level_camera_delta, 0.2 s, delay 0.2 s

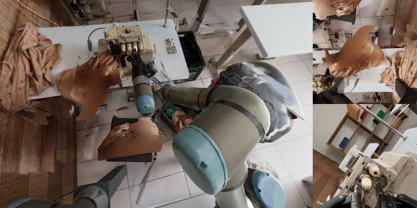R -65 520 436, -18 14 97, 58 81 -1, 27. L -366 266 89, -7 87 49, -99 0 -15, 88. Camera 702, 7 95 30, 100 -8 0

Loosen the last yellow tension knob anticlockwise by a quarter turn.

R522495495485512575500
